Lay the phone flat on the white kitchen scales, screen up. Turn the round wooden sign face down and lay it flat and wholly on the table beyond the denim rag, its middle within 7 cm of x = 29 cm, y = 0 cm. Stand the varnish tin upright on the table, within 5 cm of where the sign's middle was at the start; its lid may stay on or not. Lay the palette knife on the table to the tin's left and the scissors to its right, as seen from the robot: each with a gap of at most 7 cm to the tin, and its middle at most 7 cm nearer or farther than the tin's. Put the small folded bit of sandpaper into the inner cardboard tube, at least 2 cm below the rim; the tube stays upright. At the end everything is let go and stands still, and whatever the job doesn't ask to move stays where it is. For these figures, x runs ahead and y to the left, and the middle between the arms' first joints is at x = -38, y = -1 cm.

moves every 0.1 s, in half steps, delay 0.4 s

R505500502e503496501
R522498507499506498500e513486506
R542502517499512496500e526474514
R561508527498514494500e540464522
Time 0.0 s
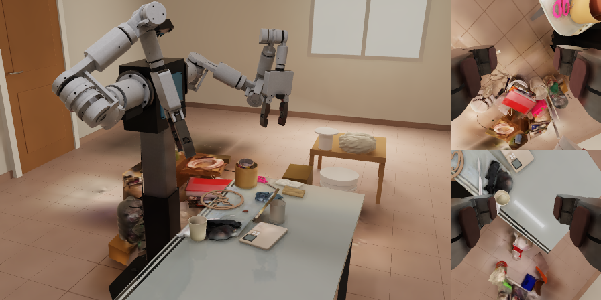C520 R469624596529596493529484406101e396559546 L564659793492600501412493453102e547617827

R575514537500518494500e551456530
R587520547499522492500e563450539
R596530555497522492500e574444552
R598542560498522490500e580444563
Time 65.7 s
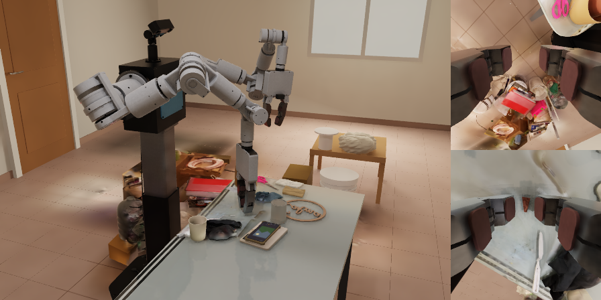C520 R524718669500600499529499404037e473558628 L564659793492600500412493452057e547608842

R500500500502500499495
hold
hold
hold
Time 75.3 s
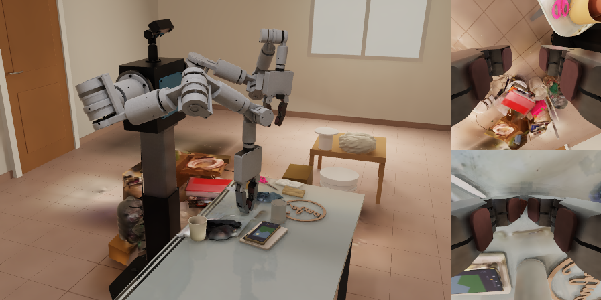C520 R525720668499600500559500580021e475569618 L564659793492600500412493452057e547608842

hold
hold
hold
hold
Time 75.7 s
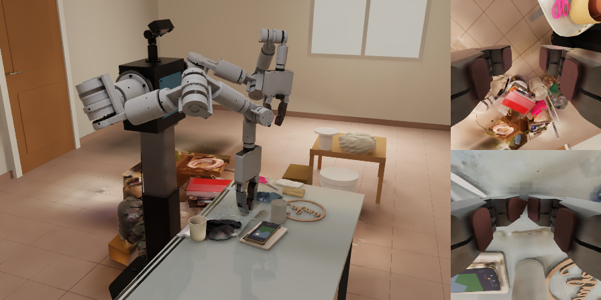C520 R525720668499600500558500581021e475569618 L564659793492600500412493452055e547608842

hold
R501498502500500500521
R500496500500500500521
R500492500500500500507
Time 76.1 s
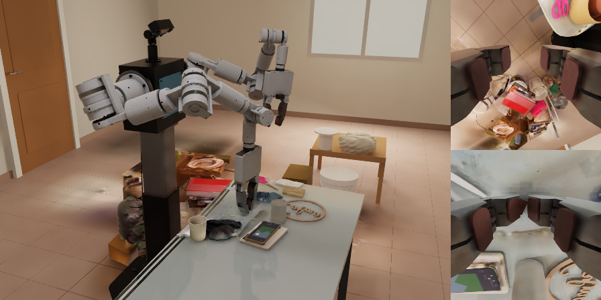C520 R525720668499600500558500581021e475569618 L564659793492600500412493452059e547608842

R500486500e494474513
R500470500e490460514
R502454495
R502442499
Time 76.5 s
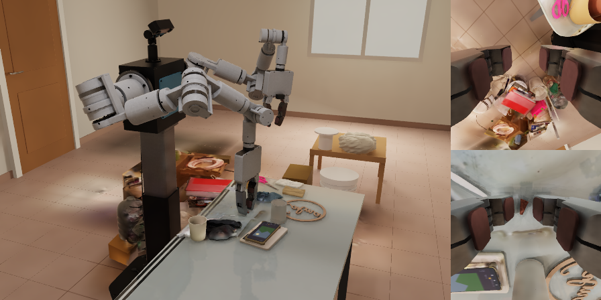C520 R525719668499600500558501581041e475569618 L564659793492600500412493452057e547608842

R503432501
R504458499
R504490499
hold
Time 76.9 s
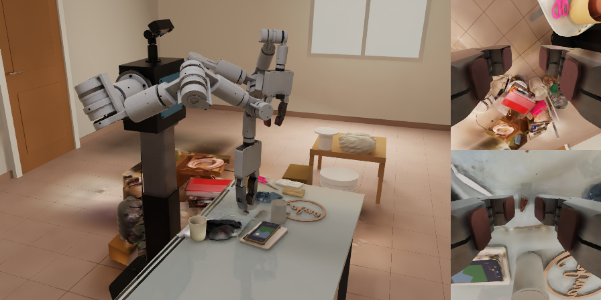C520 R525712668499600500558501581041e474563620 L564659793492600500412493452055e547608842

hold
hold
hold
hold
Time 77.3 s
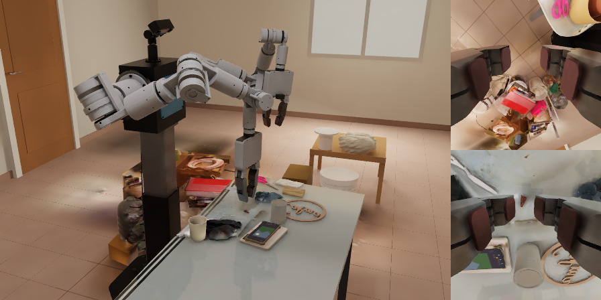C520 R525705669499600500558500581041e472558619 L564659793492600500412493452059e547608842

hold
hold
hold
R487500494501494502500e498498488
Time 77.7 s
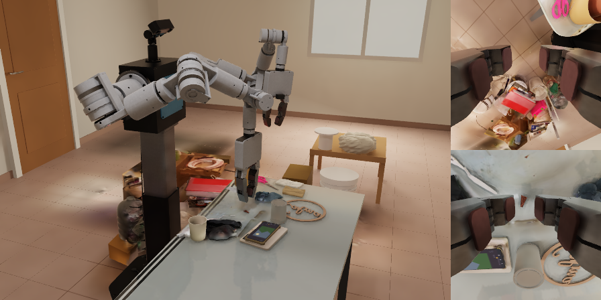C520 R525705669499600500558500581042e472558619 L564659793492600500412493452057e547608842

R460502476499480504500e492494465
R427502458500462506500e484490438
R404498445500446506500e474488416
R390494444501436504500e465488402
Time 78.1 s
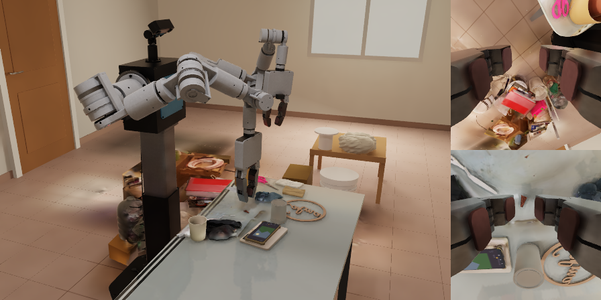C520 R525705668499600500557500582042e471558618 L564659793492600500412493452055e547608842

R393488451504432501500e456492397
R406484457506432498500e453496400
R425482468505438496500e454500414
R445486477504450492500e462502435
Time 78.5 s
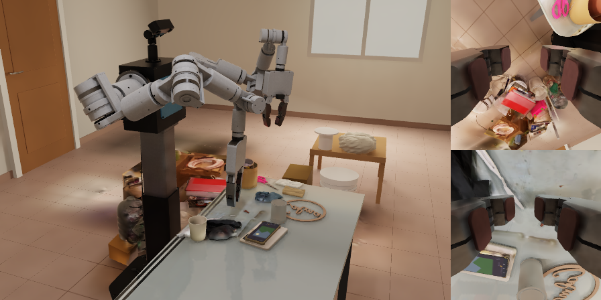C520 R507706659495600498527503596042e468557605 L564659793492600500412493452059e547608842

R471490489502472495500e475500460
R490494497502490499500e491500486
hold
hold
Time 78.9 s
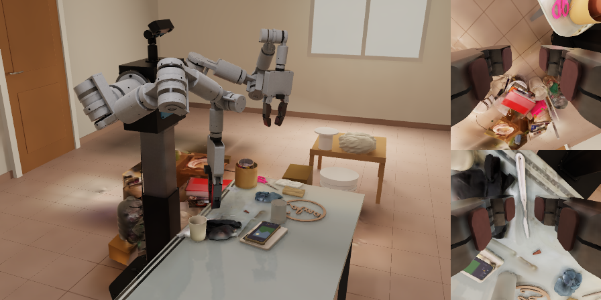C520 R489703650498600499478500597041e459556587 L564659793492600500412493452057e547608842

hold
hold
hold
hold
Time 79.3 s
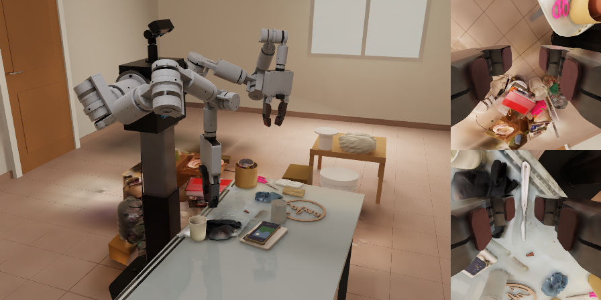C520 R487702649499600500469499595041e457556582 L564659793492600500412493452055e547608842

hold
L502504495e501502496
L510518480501496497500e502512487
L520538456500492494500e500524477
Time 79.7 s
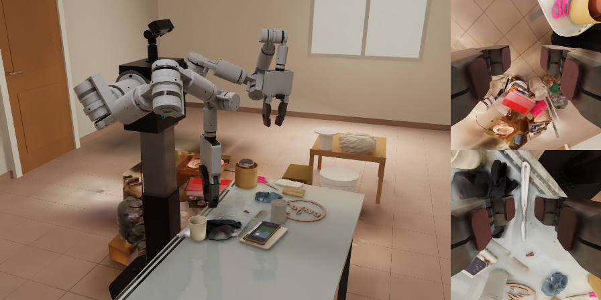C520 R487701649499600500469499595041e457556582 L564659793492600500412493452059e547608842

L528554435497490492500e499536467
L534566418497488491500e497546456
L539578401495488487500e494554449
L540584386494488483500e489560445
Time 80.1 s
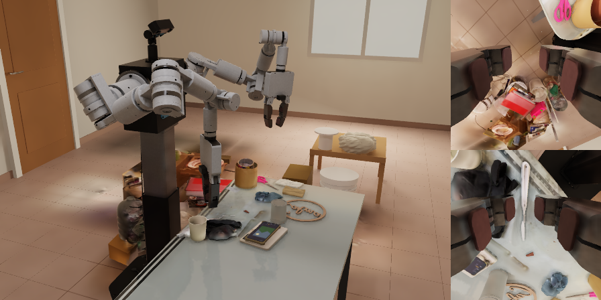C520 R487701649499600500469499595041e457556582 L566662790494600500414495450058e547609840

L537584374491488480500e484566438
L534578358486490479500e477570436
L527568350484492478500e472568434
L518556345481494477500e465570434
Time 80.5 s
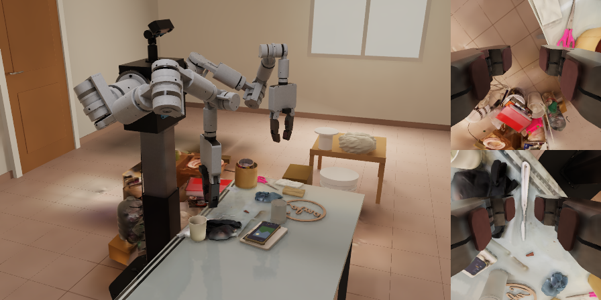C520 R487701649499600500469499595041e457556582 L575676771504600496419501442055e546619831

L508540340477496478500e460566436
L495524340475498479500e457562439
L485506346476500481500e456554443
L477492359475502484500e456546450
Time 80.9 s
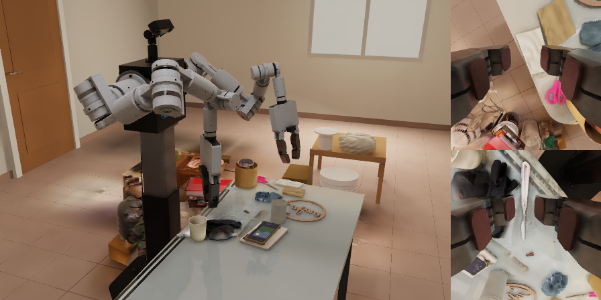C520 R487701649499600500469499595041e457556582 L583691740522597486425508435059e541634817

L472482376476504485500e460540459
L475482403481502490500e467530467
L478482427485502493500e475520473
L485488459492502495500e484514486
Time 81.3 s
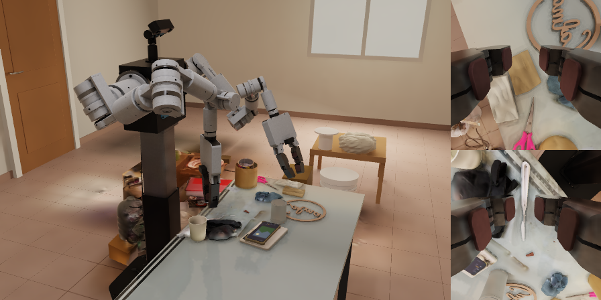C520 R487701649499600500469499595041e457556582 L583694706537588469427507432058e533646805

L493496486e494504494
hold
hold
hold
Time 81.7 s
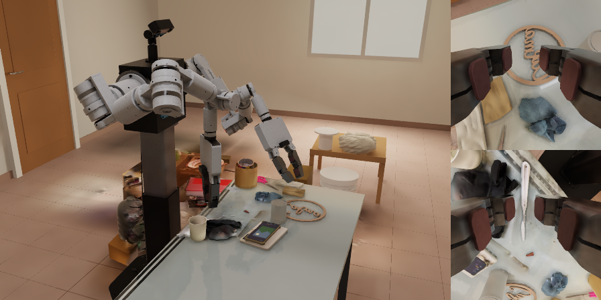C520 R487701649499600500469499595041e457556582 L579690687543580457426504433055e526652799

hold
hold
hold
L501502496498500501500e496504499
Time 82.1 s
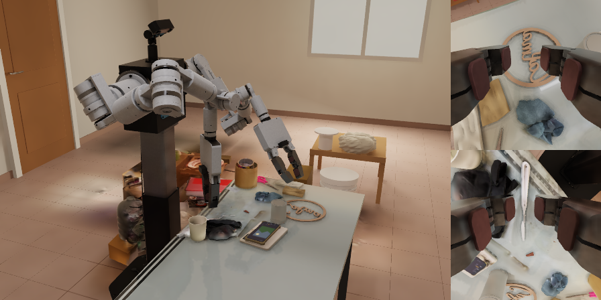C520 R487701649499600500469499595041e457556582 L579690686544579457426504433059e526653798

L505506483494498500500e485516501
L507510468487494498500e472530504
L508514459482494496500e458544507
L509518454478494493500e443556508
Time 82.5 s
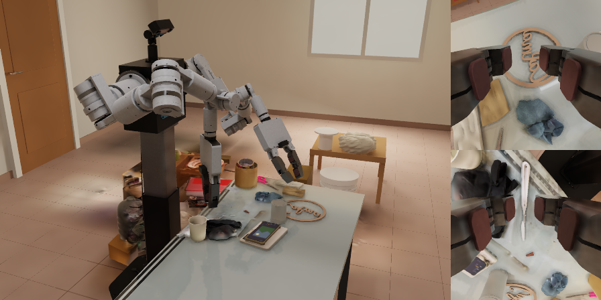C520 R487701649499600500469499595041e457556582 L579690685543579457426504433058e525653798

L510518452476492492500e429562509
L506514453473492491500e417564511
L500512458474492488500e405564515
L487510464476494485500e397560516
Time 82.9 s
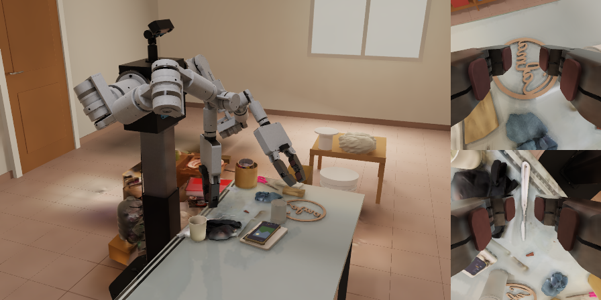C520 R487701649499600500469499595041e457556582 L581691678548572450429498430055e518660799

L474504469477496485500e390556518
L462500471479500484500e386546520
L448498474481502483500e385538522
L434498477485504482500e387530522
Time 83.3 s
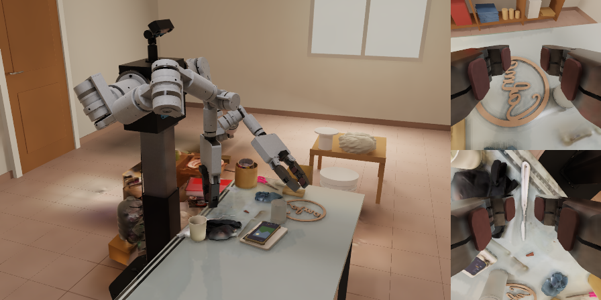C520 R487701649499600500469499595041e457556582 L583691667557555439432490427059e500673802

L424498478489506483500e393520522
L417496477491510486500e401512521
L422496479493510488500e415506518
L428500483495508491500e429502515
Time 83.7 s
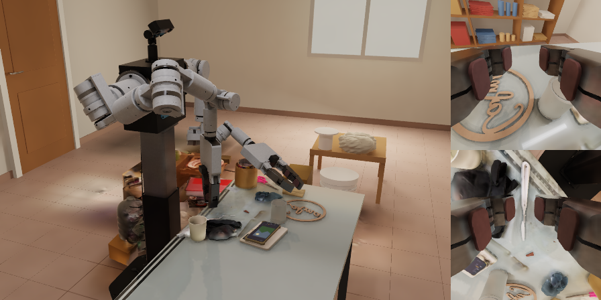C520 R487701649499600500469499595041e457556582 L574688660563536432430488429058e477682805

L445500488497506492500e449500512
L468502493e470500506
L489502498e490500502
hold
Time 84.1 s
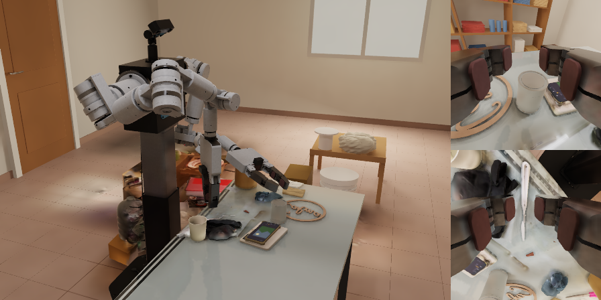C520 R487701649499600500469499595041e456556582 L558686655562524425425492435055e458685809

hold
hold
hold
hold
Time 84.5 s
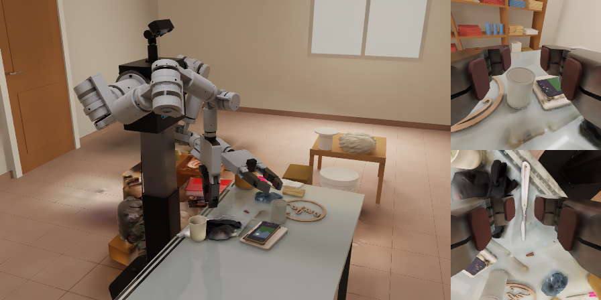C520 R487701649499600500469499595041e456556582 L552686654561522424423493436059e452685810

hold
hold
L499504503e501502508
L491514512499500498500e502502523
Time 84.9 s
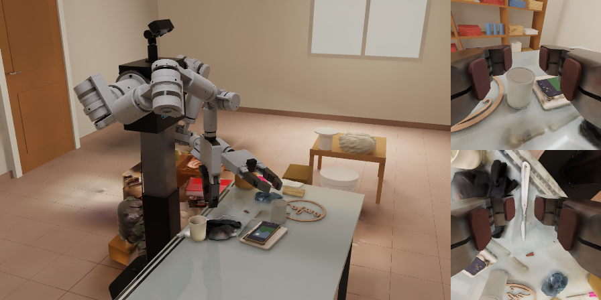C520 R487701649499600500469499595041e456556582 L553686654561522424423493436057e452685810

L480526520500500494500e502504542
L465536526504502492500e502504552
L450544527504504492500e503502561
L436544523502506493500e504500564
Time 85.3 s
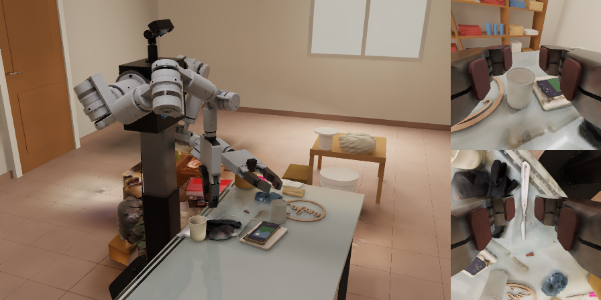C520 R487701649499600500469499595041e456556582 L552686654561521424424492436055e452685811

L426548520502510493500e506498564
L428546518500512494500e506496557
L439540514502510495500e503496544
L462524507503506497500e502498525
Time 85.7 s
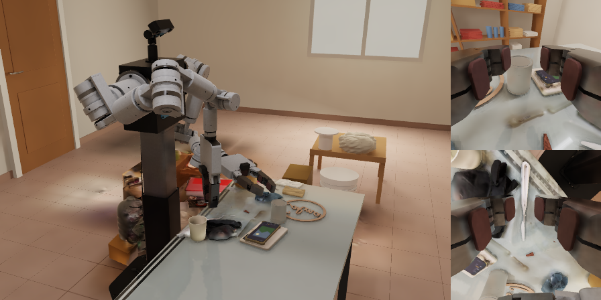C520 R487701649499600500469499595041e456556582 L544693659561519423422497437059e453686822

L484512504e502498510
L496502501
hold
hold
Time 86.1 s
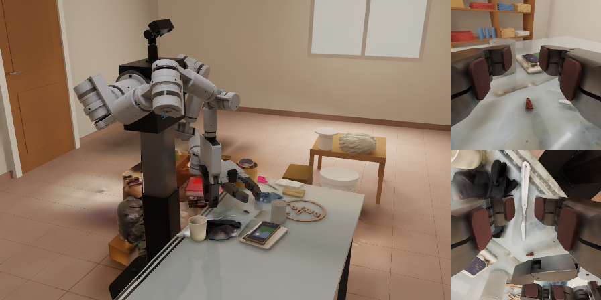C520 R487701649499600500469499595041e456556582 L530701662556517419418500443058e454685832

hold
hold
hold
hold
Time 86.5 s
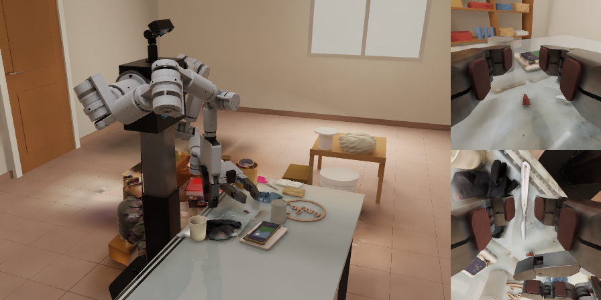C520 R487701649499600500469499595041e456556582 L529702662556517419418500443055e454685833

hold
hold
hold
hold
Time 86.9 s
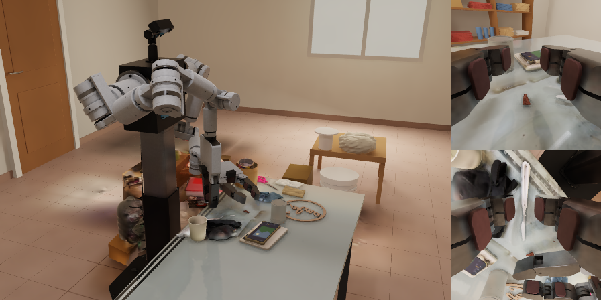C520 R487701649499600500469499595041e456556582 L529702662556517419418500443059e454685833

hold
hold
hold
hold
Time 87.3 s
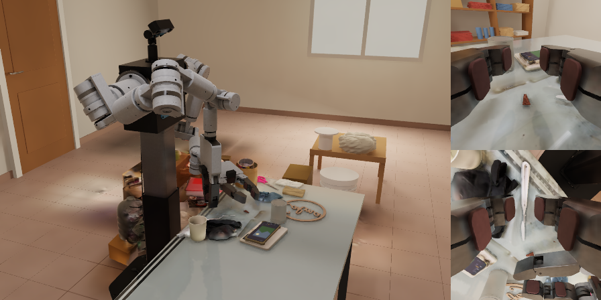C520 R487701649499600500469499595041e456556582 L529702662556517419418500443059e454685833

hold
hold
hold
hold
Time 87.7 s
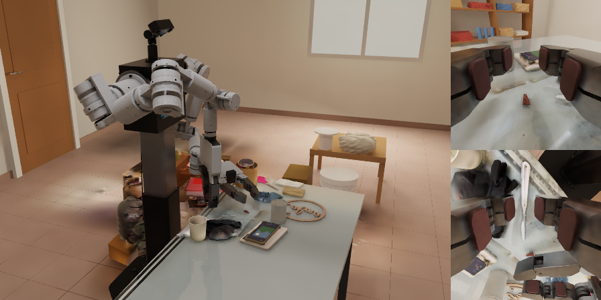C520 R487701649499600500469499595041e456556582 L529702662556517419418500443055e454685833

hold
hold
hold
hold
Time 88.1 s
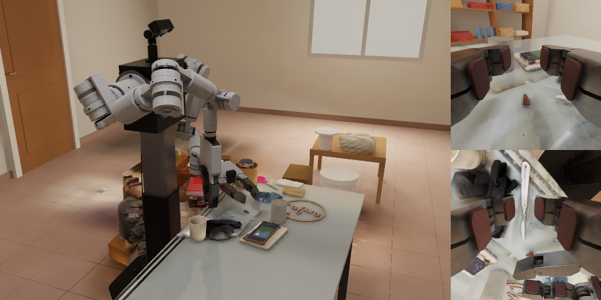C520 R487701649499600500469499595041e456556582 L529702662556517419418500443059e454685833

hold
hold
hold
hold
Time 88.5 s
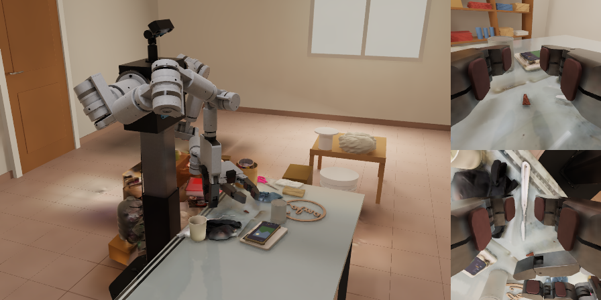C520 R487701649499600500469499595041e456556582 L529702662556517419418500443059e454685833

hold
hold
hold
hold
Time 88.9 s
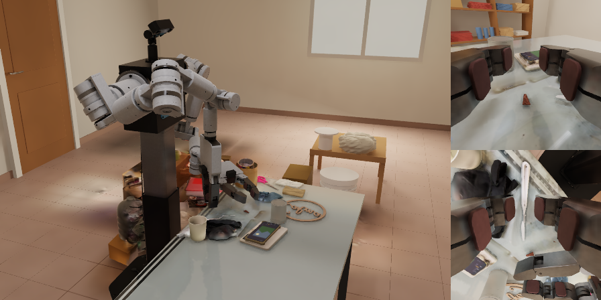C520 R487701649499600500469499595041e456556582 L529702662556517419418500443055e454685833

hold
hold
hold
hold
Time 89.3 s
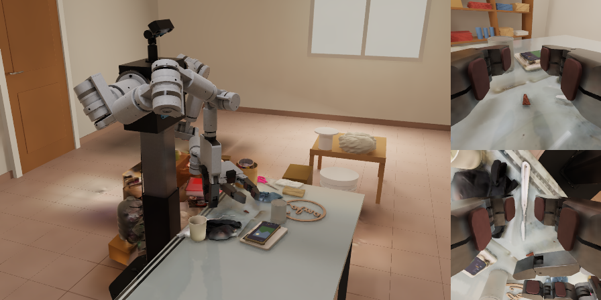C520 R487701649499600500469499595041e456556582 L529702662556517419418500443059e454685833

hold
hold
hold
hold
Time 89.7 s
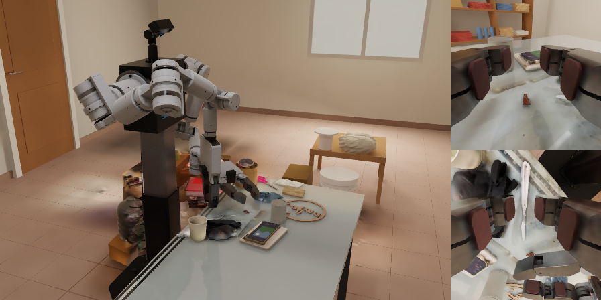C520 R487701649499600500469499595041e456556582 L529702662556517419418500443059e454685833

hold
hold
hold
hold
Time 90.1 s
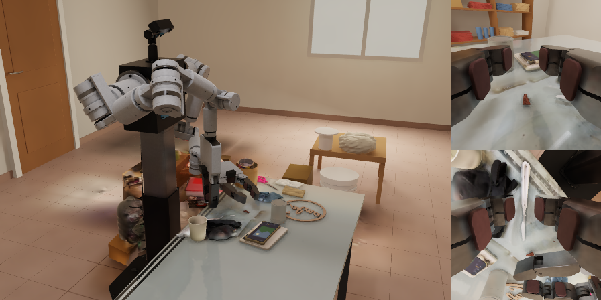C520 R487701649499600500469499595041e456556582 L529702662556517419418500443055e454685833

hold
hold
hold
hold
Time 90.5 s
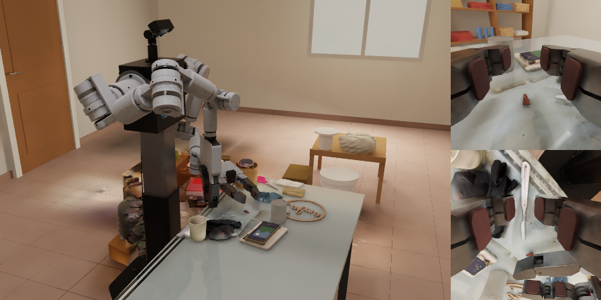C520 R487701649499600500469499595041e456556582 L529702662556517419418500443059e454685833

hold
hold
hold
hold
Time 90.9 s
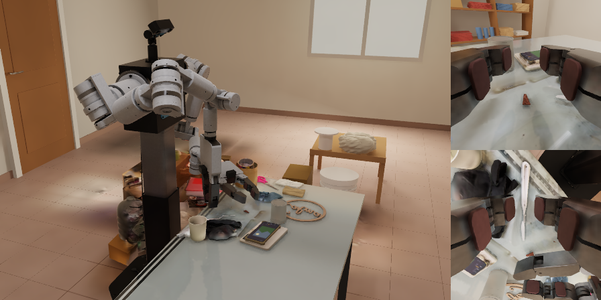C520 R487701649499600500469499595041e456556582 L529702662556517419418500443059e454685833

hold
hold
hold
hold
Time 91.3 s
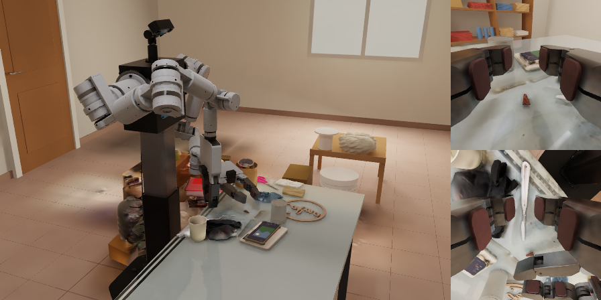C520 R487701649499600500469499595041e456556582 L529702662556517419418500443055e454685833

hold
hold
L501506502e503500501
L497522510500498500500e507500508
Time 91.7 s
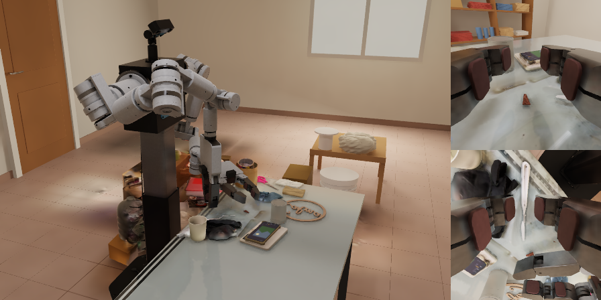C520 R487701649499600500469499595041e456556582 L529702662556517419418500443059e454685833

L493536515497498499500e511498513
L490544519e514498516
L483546519499500496500e514498516
L482538515e514498514
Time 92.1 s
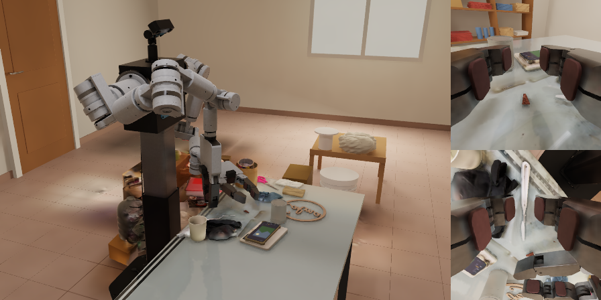C520 R487701649499600500469499595041e456556582 L529703663556517419418500443059e454685834

L486524509499502496500e510498509
L495510504e504500505
hold
hold
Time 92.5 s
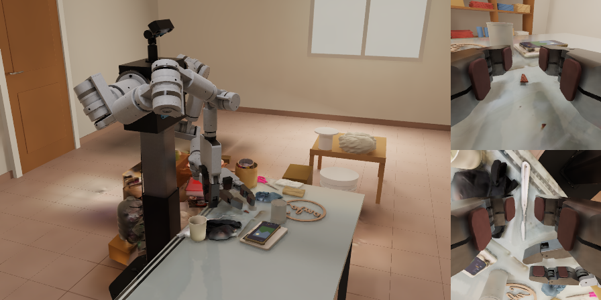C520 R487701649499600500469499595041e456556582 L525712667557515419418499443055e456685837

hold
hold
hold
hold
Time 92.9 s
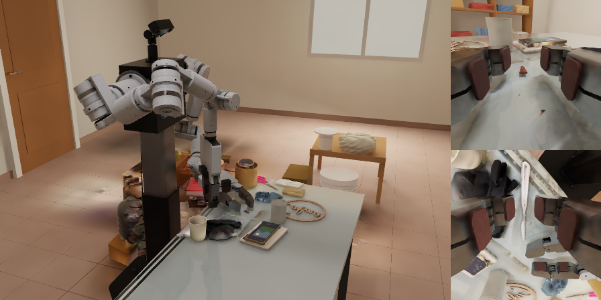C520 R487701649499600500469499595041e456556582 L524714667556513418418500443059e457685838

hold
hold
hold
hold
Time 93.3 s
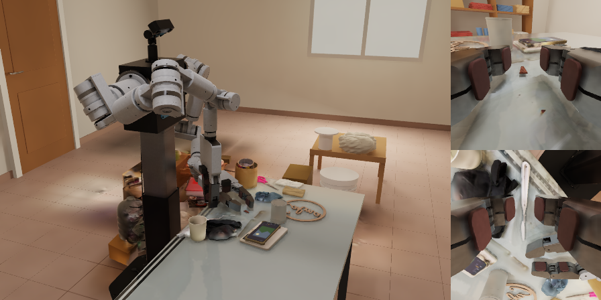C520 R487701649499600500469499595041e456556582 L524714667556513418418500443059e457685838

L500502500
L500504500
Le473500497
L500504500e467500497
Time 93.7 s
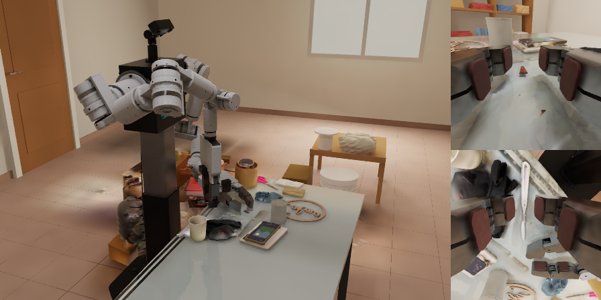C520 R487701649499600500469499595041e456556582 L524714667556513418418500443055e457685838

L506508504
hold
hold
L500504500e482500498
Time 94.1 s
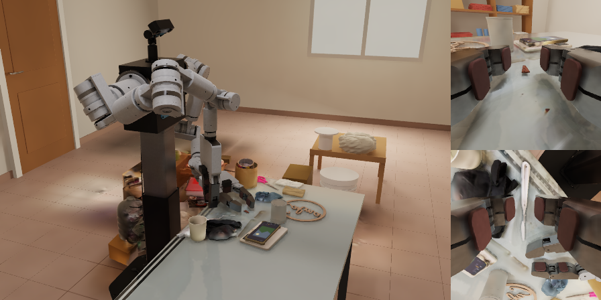C520 R487701649499600500469499595041e456556582 L525715668556513418418501443058e456685838

L500506500e482500496
L501506502
hold
L500504500
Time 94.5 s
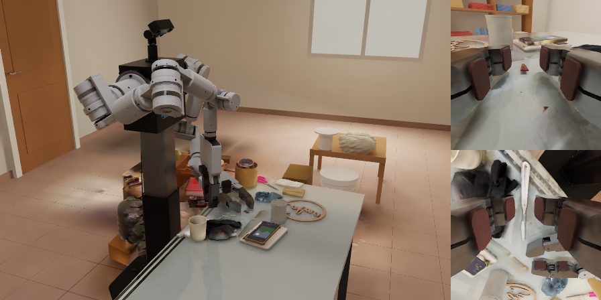C520 R487701649499600500469499595041e456556582 L525715668556513418417501444059e454685838

L500504500
Le489500498
L500504500e486500497
L501506502
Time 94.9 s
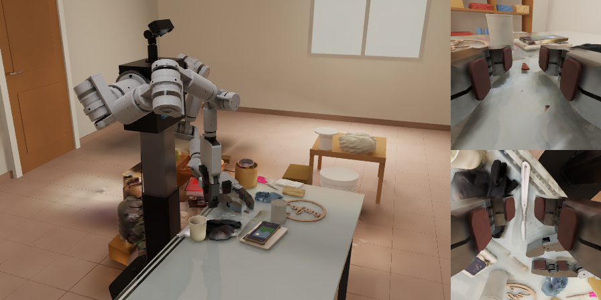C520 R487701649499600500469499595041e456556582 L525716668556513418418501443055e452685837

hold
L500504500
L500506500
L499504498
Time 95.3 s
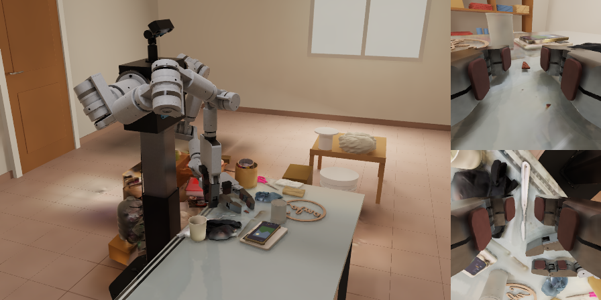C520 R487701649499600500469499595041e456556582 L525716668556513418418501443059e451684837

L500504500
L498506501
L500506500e490500497
L500500500
